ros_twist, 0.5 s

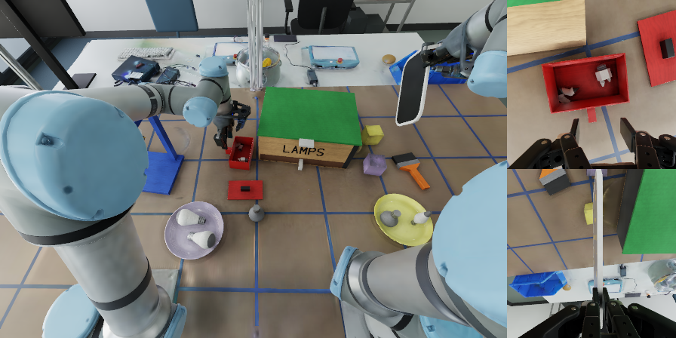R 590 -474 388, 61 -8 -79, 14 99 0, 7. L 560 118 98, -1 0 -100, -96 27 0, 55. Camera 1 -5 750, 55 3 -83, 1 -100 -2

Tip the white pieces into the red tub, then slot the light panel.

right_twist: {linear: {x: 0.000, y: 0.000, z: 0.000}, angular: {x: 0.00, y: 0.00, z: 0.00}}
right_gripper: {position: 0.000}
left_twist: {linear: {x: 0.000, y: 0.001, z: -0.001}, angular: {x: 0.00, y: 0.00, z: -0.01}}
left_gripper: {position: 0.055}
